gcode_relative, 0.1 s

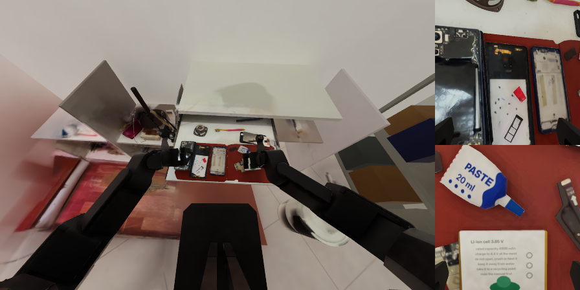R 446 -158 42, 34 7 -94, 9 -100 -4, 98. L 444 171 112, 50 -45 -74, -16 -89 43, 83. Base. Camera 217 23 593, 50 0 -87, 0 -100 0

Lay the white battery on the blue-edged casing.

T1 G91 G1 X-1.4 Y0.4 Z-0.4 A0.0 B0.0 C0.0 S100.0
T2 G91 G1 X1.1 Y3.2 Z3.0 A-0.6 B-0.6 C0.0 S83.6
